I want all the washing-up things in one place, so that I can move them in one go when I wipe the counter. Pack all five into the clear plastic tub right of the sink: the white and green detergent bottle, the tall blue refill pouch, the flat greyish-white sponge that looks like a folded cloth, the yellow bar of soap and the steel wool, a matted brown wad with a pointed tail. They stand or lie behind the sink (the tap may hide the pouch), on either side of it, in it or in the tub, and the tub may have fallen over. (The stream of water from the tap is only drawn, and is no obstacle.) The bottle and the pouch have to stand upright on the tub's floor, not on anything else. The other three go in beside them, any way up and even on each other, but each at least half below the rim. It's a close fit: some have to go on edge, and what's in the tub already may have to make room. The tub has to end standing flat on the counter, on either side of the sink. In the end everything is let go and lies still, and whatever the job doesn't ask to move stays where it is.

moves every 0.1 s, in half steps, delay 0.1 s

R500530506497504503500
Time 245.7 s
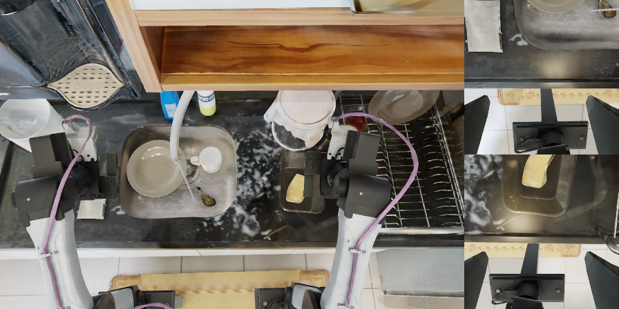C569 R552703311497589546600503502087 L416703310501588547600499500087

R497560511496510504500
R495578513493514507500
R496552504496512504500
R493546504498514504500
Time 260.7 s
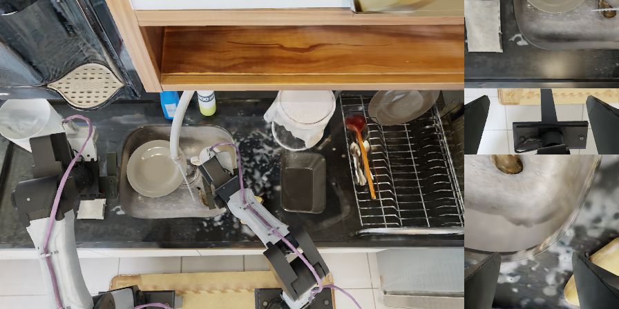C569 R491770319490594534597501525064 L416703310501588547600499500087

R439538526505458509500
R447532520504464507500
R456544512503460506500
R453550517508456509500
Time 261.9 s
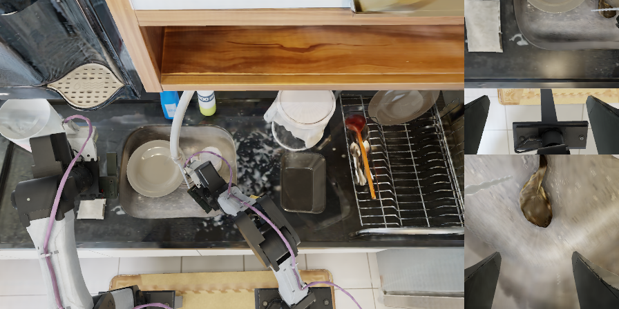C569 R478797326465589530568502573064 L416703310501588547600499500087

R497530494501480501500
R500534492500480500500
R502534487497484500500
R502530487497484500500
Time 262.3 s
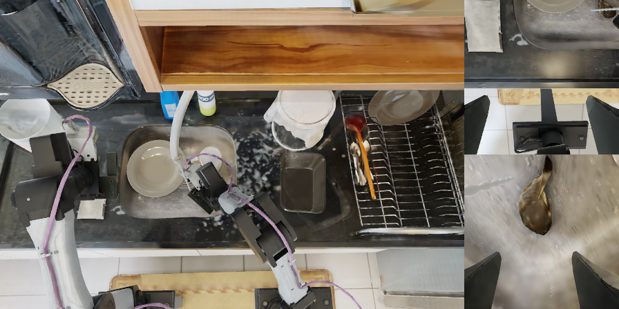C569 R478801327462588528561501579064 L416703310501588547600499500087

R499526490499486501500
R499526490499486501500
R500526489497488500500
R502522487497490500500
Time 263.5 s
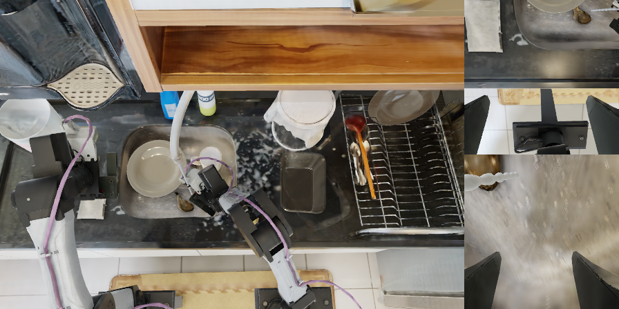C569 R478806326459588525553501585064 L416703310501588547600499500087

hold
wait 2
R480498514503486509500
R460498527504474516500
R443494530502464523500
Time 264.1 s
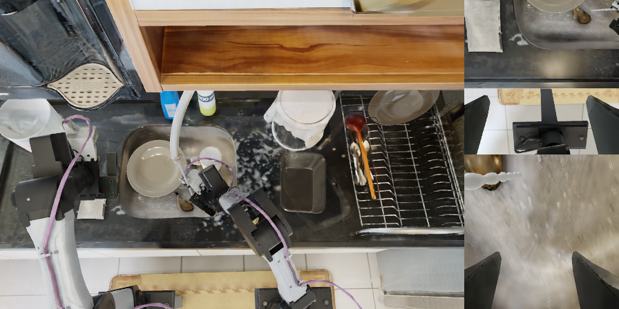C569 R477807326457588522550502586064 L416703310501588547600499500087

R429480532502458528500
R429476518501456533500
R436480503499456531500
R453488495498466524500
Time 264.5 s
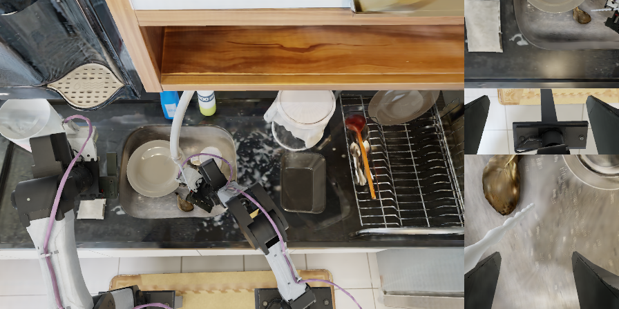C569 R470808328444582512533509594064 L416703310501588547600499500087

R462490492500472520500
R468490495502478517500
R469492499504482516500
R473494501504484513500
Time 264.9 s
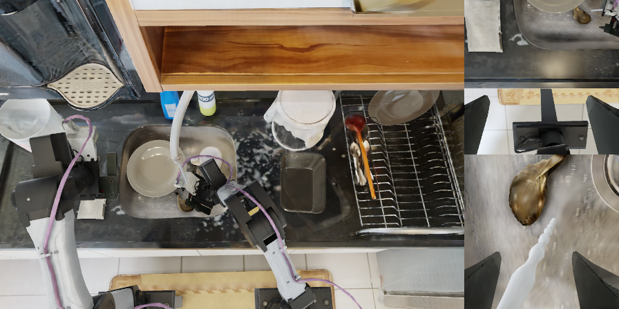C569 R466809325436577503519513597064 L416703310501588547600499500087

R475496497503484511500
R475496497503484511500
R475494499505486511500
R476492504504490510500
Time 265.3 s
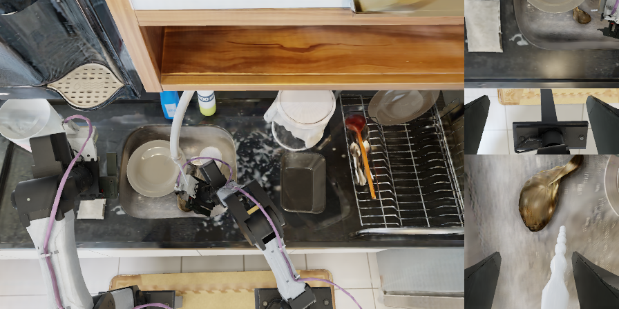C569 R465810323433574498513514598064 L416703310501588547600499500087

R480490505504494507500
R483492505501496504500
R484492507
R486492505
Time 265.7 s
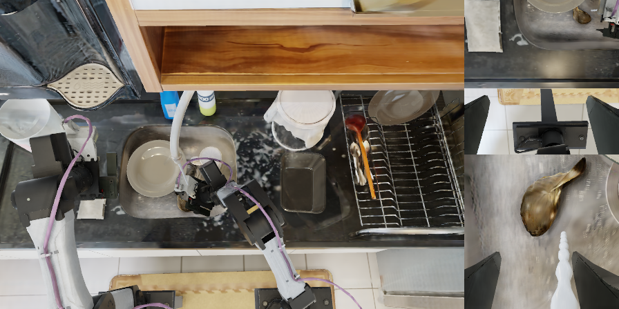C569 R464810323432573497510513599064 L416703310501588547600499500087

R486490508
R487490510
R490492507
R496496501
hold
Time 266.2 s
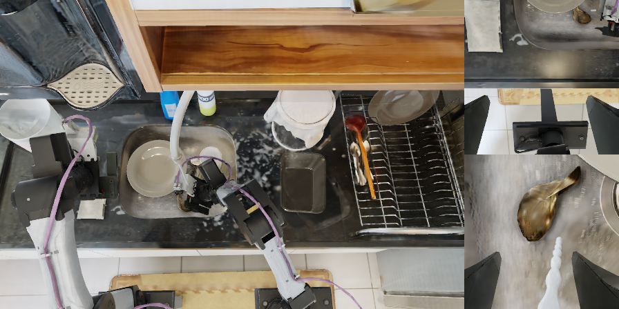C569 R463809325430572498509513599064 L416703310501588547600499500087

hold
hold
hold
R480518500
R465532498
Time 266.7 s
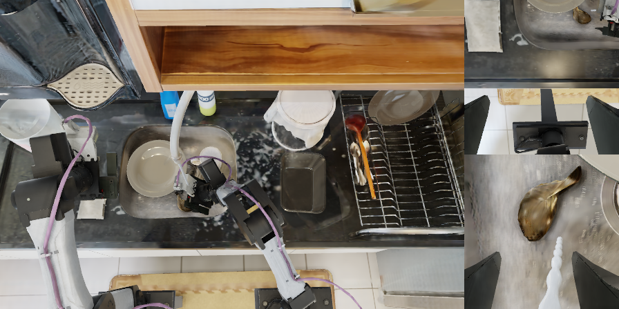C569 R462809325430572497509513599064 L416703310501588547600499500087

R459542495
R468538495
R483522502
R487516510501506499500
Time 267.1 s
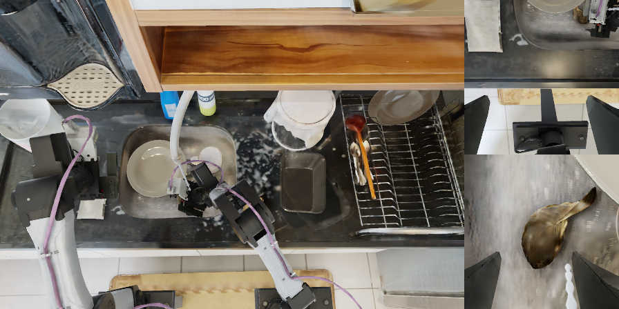C569 R456815323430571494506513599064 L416703310501588547600499500087

R487514510503506497500
R489514508503506497500
R491516505503506497500
R491516508501506499500
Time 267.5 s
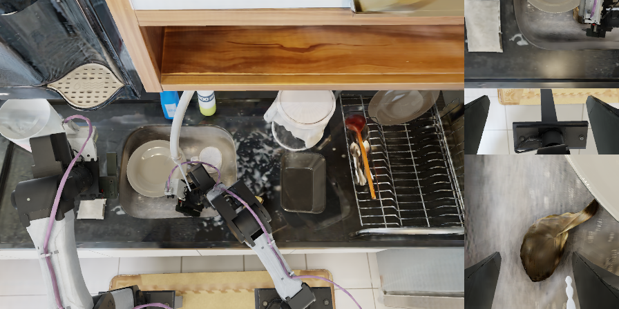C569 R454817323430571495506513599064 L416703310501588547600499500087

R494514508500508497500
R496516507500508497500
R498516507503506497500
R501518507503506497500
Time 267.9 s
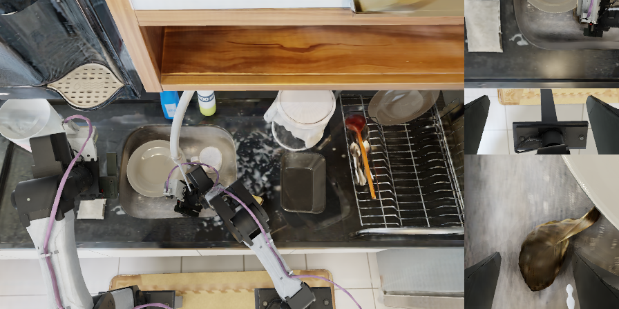C569 R452819323430571495506513599064 L416703310501588547600499500087

R503514506502506496500
R504512504502506496500
R506512503502506496500
R506512503500506494500
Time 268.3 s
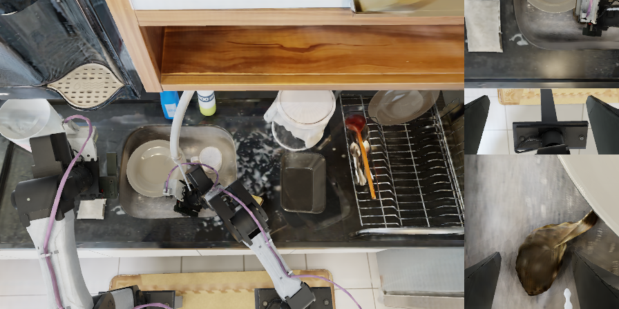C569 R452820323429570495506512599064 L416703310501588547600499500087

R507512502500506494460
R506512503499506496460
R506510500499506496460
R506508500500504497472
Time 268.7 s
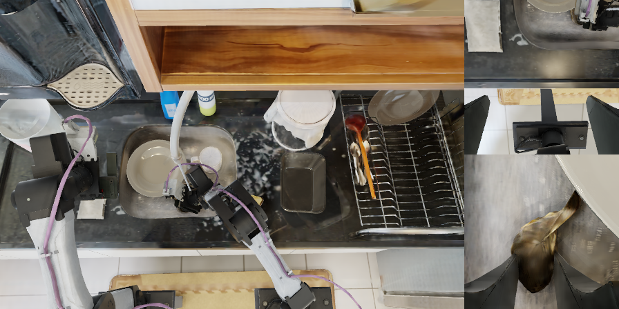C569 R452820323430571496507512599029 L416703310501588547600499500087

R506508500500502497472
R507508499500502497472
R507508499
R507508499
R506508497
R506506497
R506506497
R506506497
R506506497
R506506497
R523476503
R539446509
R554418510
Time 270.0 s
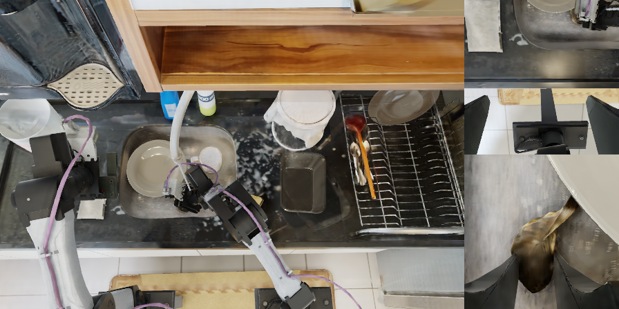C569 R452820324430571497508512599029 L416703310501588547600499500087

R558394522
R546356536508504511490
R532324542510508516490
R509352536511506517490
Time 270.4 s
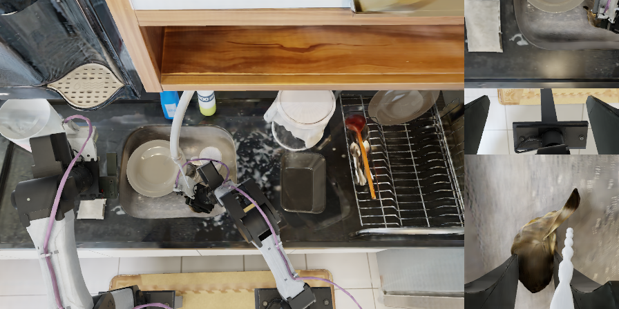C569 R465814322436577494514518597029 L416703310501588547600499500087

R515356530507508516490
R535360513497512511490
R558346514491520508490
R563330525494524508490
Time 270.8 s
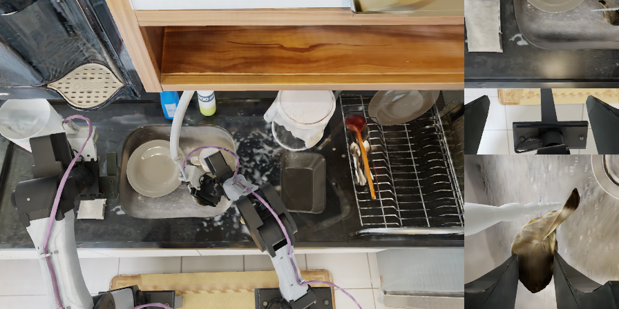C569 R471798325436577498520520596029 L416703310501588547600499500087

R570334527494526508490
R573340533494528508490
R575340544500528508490
R543372542508518511490
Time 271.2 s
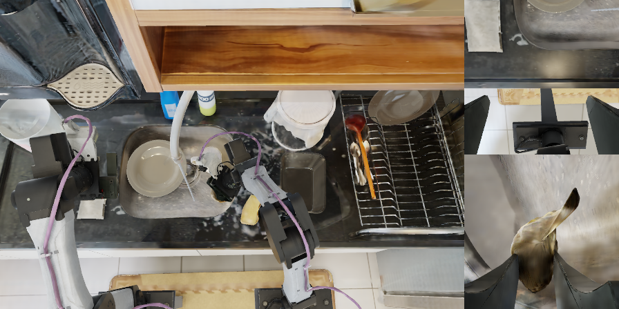C569 R486781324440580496536531588029 L416703310501588547600499500087

R544374541513518510490
R562370532508522509490
R583354534510530507490
R557374542518522510490
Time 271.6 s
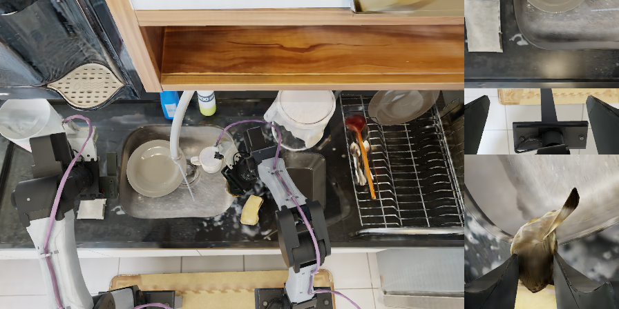C569 R498769326442582498547536580029 L416703310501588547600499500087

R559376535522522509490
R572378523520524509490
R582378519521528508490
R580380526528528506490
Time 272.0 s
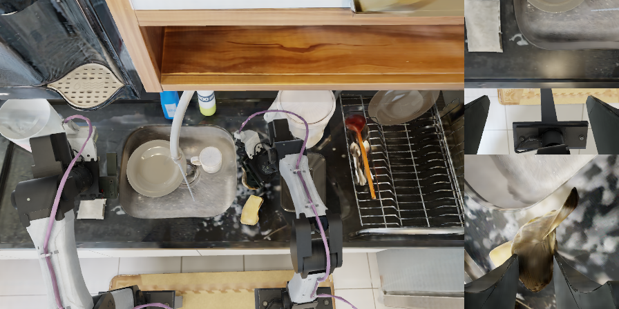C569 R513756329444582508561535571029 L416703310501588547600499500087

R569390517527524505490
R545410509521516505490
R551424507521518502490
R562432504521522499490
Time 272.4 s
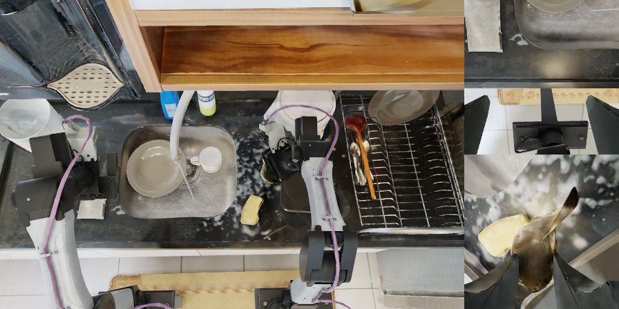C569 R525748331447582519571531564029 L416703310501588547600499500087

R572436500521526496490
R554444495518520499490
R538466491513514499490
R530484488507510499490
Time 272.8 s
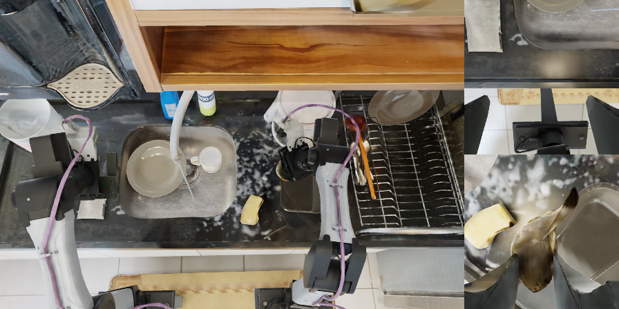C569 R535744332453583529579525556029 L416703310501588547600499500087

R527488488507510499490
R524486491507510499490
R520482492508508500490
R516478493508506500490
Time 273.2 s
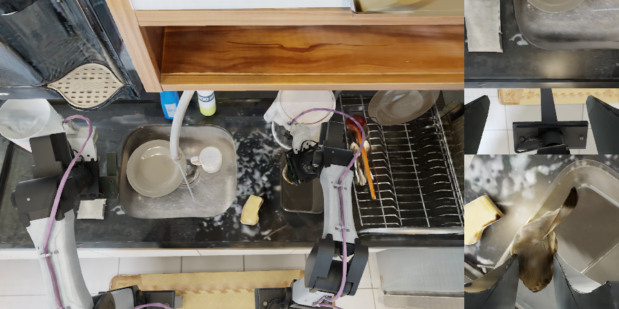C569 R541748331457585530583524551028 L416703310501588547600499500087

R513478493508506500490
R511478495510506502490
R511478495510506502490
R511478495510506502490
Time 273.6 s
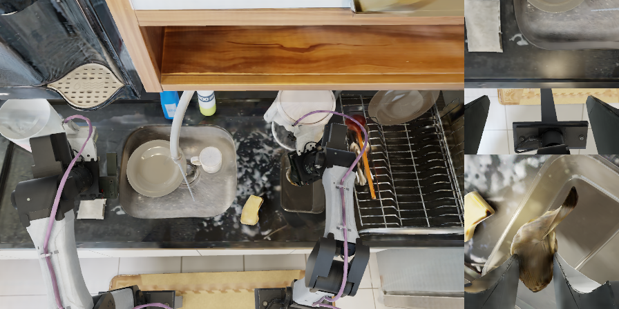C569 R544750330460587530585523548028 L416703310501588547600499500087

R504474496510504502490
R500470497511502503490
R497466497511500503490
R496466498511500503490
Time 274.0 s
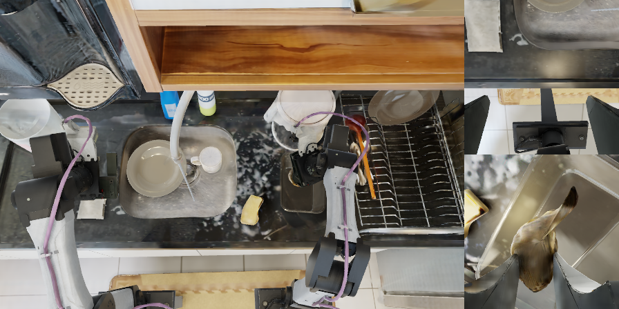C569 R545751330461587530586522546028 L416703310501588547600499500087

R496466498511500506490
R496466498511500506490
R496468498510500504490
R490476498508498506490
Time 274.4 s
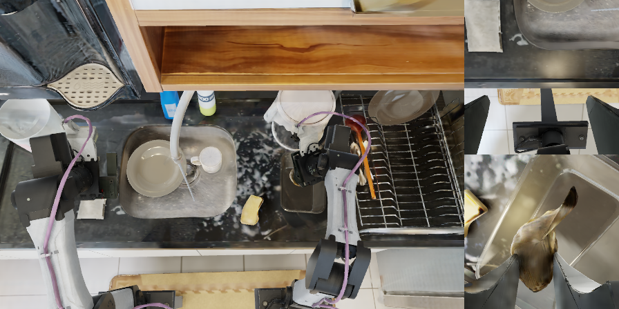C569 R546749330462587532586521546028 L416703310501588547600499500087

R490488498504498504490
R493498498
hold
hold
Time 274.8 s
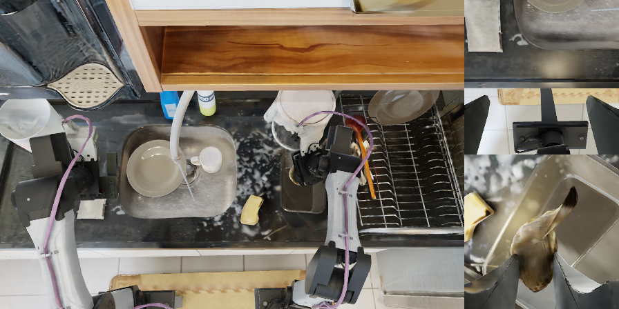C569 R545746330460585535586521547028 L416703310501588547600499500087

hold
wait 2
R503522500500494500490
R506544500500488500490
R506568500500490500490
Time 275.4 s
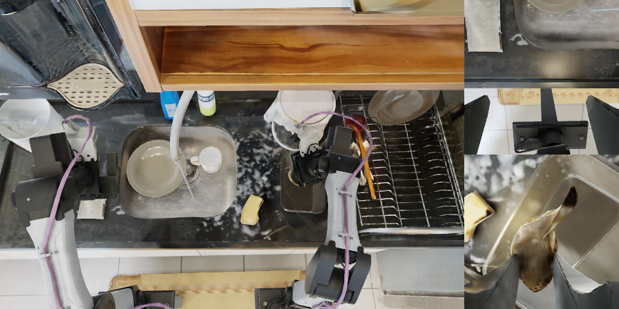C569 R545748330460585534585521548028 L416703310501588547600499500087

R507580502499492499490
R503570497494494500490
R503562497493496501490
R504554502
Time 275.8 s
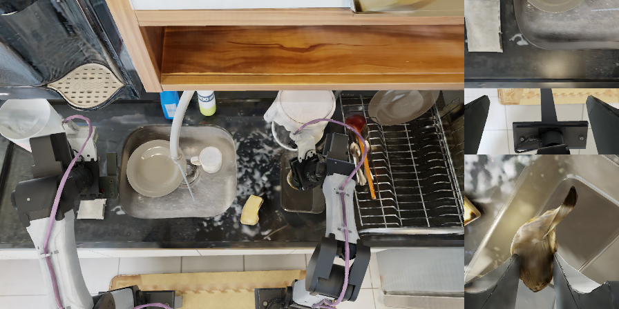C569 R545756329459584534584520551028 L416703310501588547600499500087

R503554500
R503550497
R503538497
R501532499
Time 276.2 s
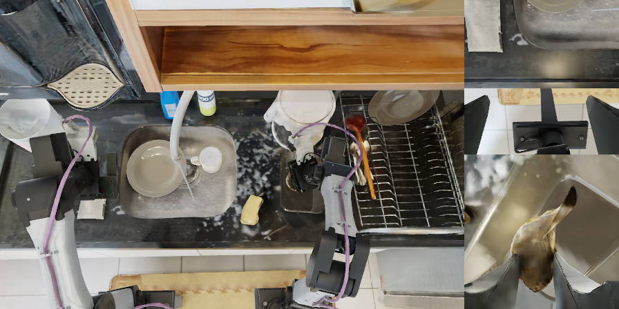C569 R545762330458584534583521551028 L416703310501588547600499500087

R503532500
R503536500
R503538497
R503536497
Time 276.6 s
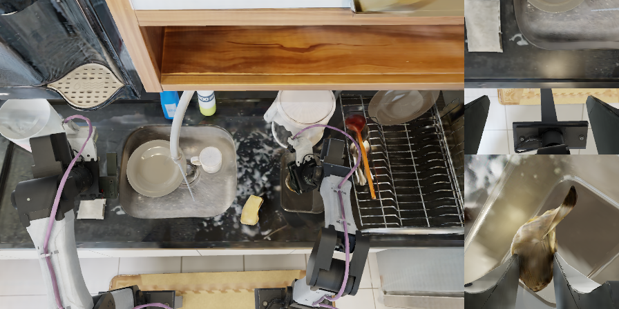C569 R545766330458584534583520551028 L416703310501588547600499500087

R503532497
R501526499
R503522500
R503518500
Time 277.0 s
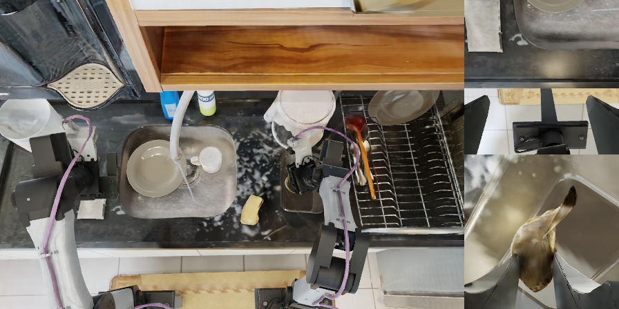C569 R545768329458584534583521551028 L416703310501588547600499500087

R503518500
R503518500
R503518500
R503514500
R503506500
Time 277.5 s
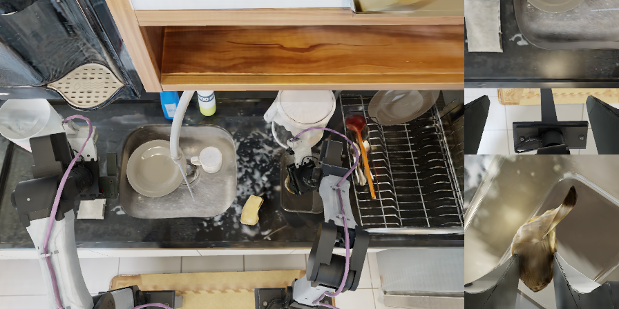C569 R545769329458585533583522551028 L416703310501588547600499500087

hold
hold
R499500501500500500524
R499500501500500500524
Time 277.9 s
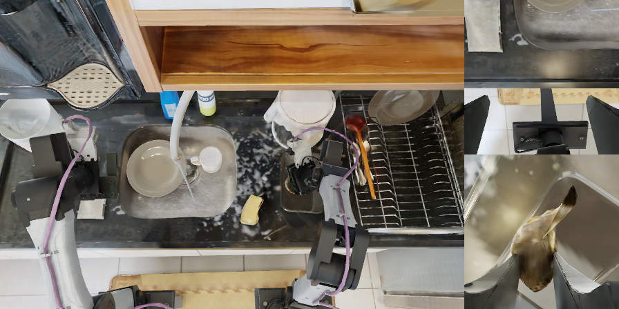C569 R545770329458585532583522552029 L416703310501588547600499500087

R499500501500500500520
hold
hold
hold
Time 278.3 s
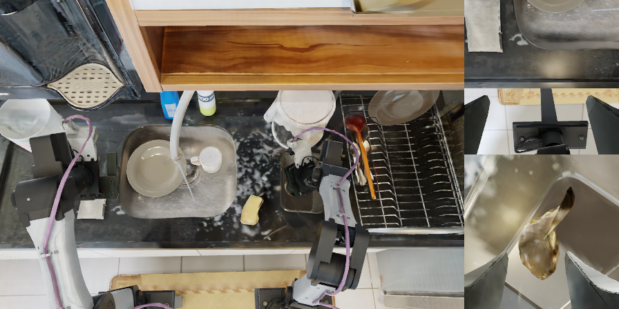C569 R545770329458585532583522552051 L416703310501588547600499500087

hold
R506476494 L512514524504504496500
R514452489 L522530549509508492500
R520430489 L531544561510512487500
R530404508516502499500 L543548562510514485500
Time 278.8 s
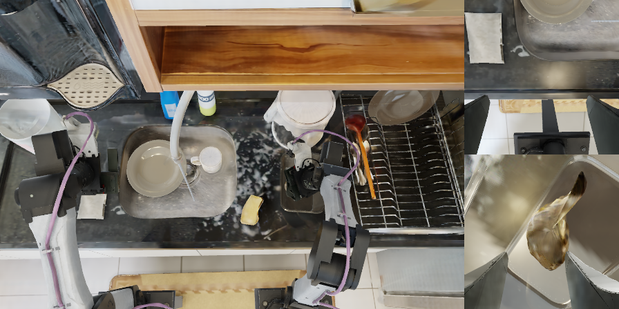C569 R546770325457586527583526550051 L416705315502586551600499499087

R531390515523502500500 L545550565510512485500
R532390513523502503500 L544550563512510483500
R534392515524504508500 L541554563513508485500
R538392516524508510500 L541556563514506486500
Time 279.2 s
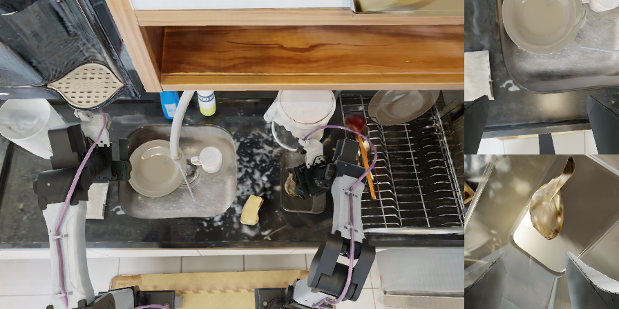C569 R550758324455584531584527548051 L420712328508580560600495493087

R541390516525510515500 L540556562513504488500
R545392518525514515500 L536556560516500490500
R548396518522518515500 L531558561517498492500
R548402515519518515500 L528562559516496493500
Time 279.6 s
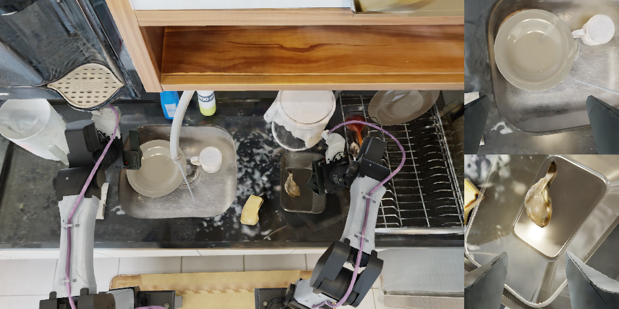C569 R558745326452578540585531542051 L424719340512570571599493490087

R551408515515522516529 L524566557518490496500
R555418514512526519529 L521570557518486499500
R551432512507526519517 L517570547514484500500
R554436510504526521508 L513570546516482502500
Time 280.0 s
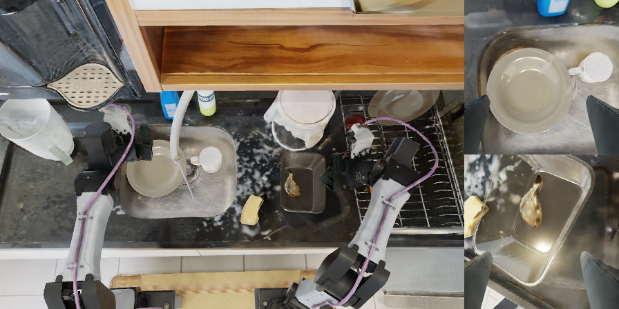C569 R566734327452572550587534535079 L428725351511558581599493491087

R556432510507528521508 L513568548518480502500
R555436511508526520505 L512566538514480503500
R554432507510526519500 L513566534513478505500
R555430505510526519500 L513560534515476505500
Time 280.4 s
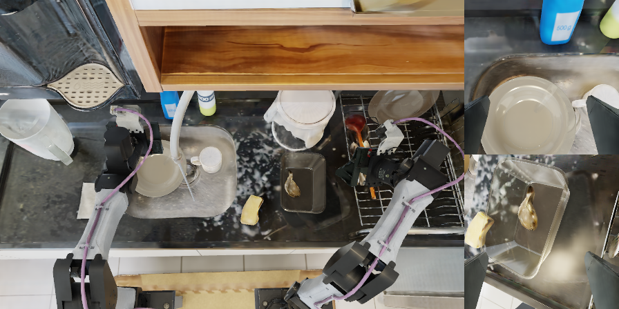C569 R577725328453566559588543521087 L432734361504544590600496497087

R556430504510528519500 L513556534515476505500
R558428505511528517500 L513558531514476506500
R558426505512526516500 L515552530515476507500
R559426504514526517500 L518548530515476507500
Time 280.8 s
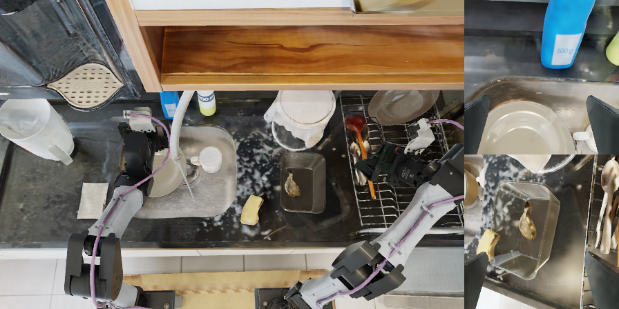C569 R588716329458559569587549511087 L436740369495530595600499506087

R537446504510518513500 L508540514506480506500
R513466502505510509500 L511536517508478506500
R499480501501504507500 L515522527517478506500
R496482501 L523526530518478507500
